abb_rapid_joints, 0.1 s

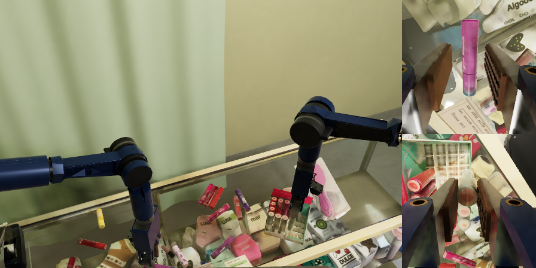R joints 4 57 -78 -77 -78 -11, 496 -218 135, -2 1 -100, -94 34 2, 16. L joints 5 63 -77 86 -72 39, 410 166 50, 0 0 -100, 98 -21 0, 27. Camera -120 30 936, 76 0 -65, -1 -100 -2
T_ROB_R: MoveAbsJ [4.4,57.1,-78.3,-77.2,-78.0,-10.9], vmax, fine, tool0;
T_ROB_R: g_MoveTo 15.9;
T_ROB_L: MoveAbsJ [4.7,62.7,-76.8,85.9,-71.6,39.3], vmax, fine, tool0;
T_ROB_L: g_MoveTo 27.3;

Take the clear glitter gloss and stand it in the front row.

T_ROB_R: MoveAbsJ [3.8,57.3,-78.1,-77.5,-77.6,-11.0], vmax, fine, tool0;
T_ROB_R: g_MoveTo 8.9;
T_ROB_L: MoveAbsJ [5.0,62.8,-76.9,86.3,-71.2,39.6], vmax, fine, tool0;
T_ROB_L: g_MoveTo 28.0;
